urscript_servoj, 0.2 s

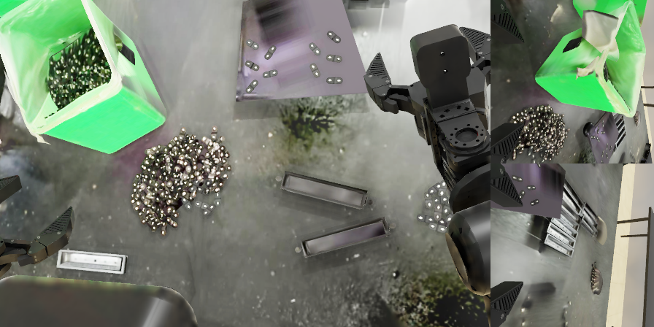R joints 8 -19 -11 -149 -36 81 -5, 450 -216 130, 76 23 -61, 28 -96 -1, 102. L joints 66 16 50 -152 28 34 -37, 247 331 111, 69 -32 -65, -42 -91 0, 107. Camera 146 -205 884, 18 28 -94, 5 -96 -27
servoj([0.1402, -0.3264, -0.1872, -2.5970, -0.6273, 1.4157, -0.0843]) # right
rq_move(13) # right
servoj([1.1555, 0.2827, 0.8707, -2.6470, 0.4952, 0.6000, -0.6533]) # left
rq_move(2) # left

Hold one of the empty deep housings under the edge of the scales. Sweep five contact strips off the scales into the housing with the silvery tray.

servoj([0.2204, -0.4709, -0.2101, -2.6178, -0.7323, 1.3502, -0.0327]) # right
rq_move(42) # right
servoj([1.2310, 0.3834, 0.9007, -2.6097, 0.4478, 0.5289, -0.7188]) # left
rq_move(31) # left
